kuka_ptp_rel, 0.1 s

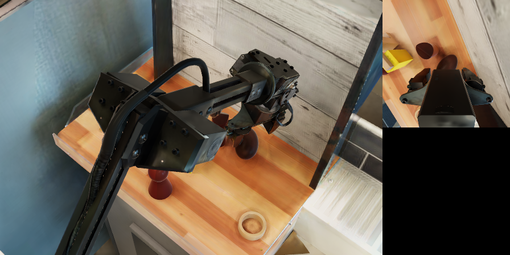R joints 3 43 -12 16 55 -73, 420 58 63, 5 21 -98, 93 -37 -3, 55. Camera 38 -166 672, 43 40 -81, 68 -74 0

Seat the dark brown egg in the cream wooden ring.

PTP_REL {A1 0.04, A2 0.05, A3 -0.06, A4 -0.03, A5 0.03, A6 0.05}
GRIP(55.8)
